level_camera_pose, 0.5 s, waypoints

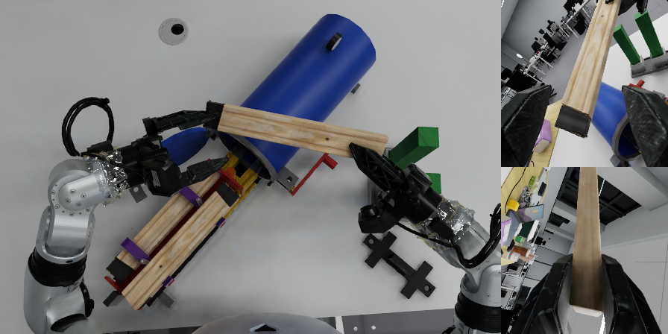R 134 553 152, -75 -13 65, -24 -87 -44, 19. L -44 548 163, 92 17 36, 17 64 -75, 57. Camera 839, 0 97 23, 100 0 0
R533638288425487565476413456019 L489637291592517536517564425057

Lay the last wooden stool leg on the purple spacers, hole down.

R520637291416498554464427442004 L489637291592517536517564425058
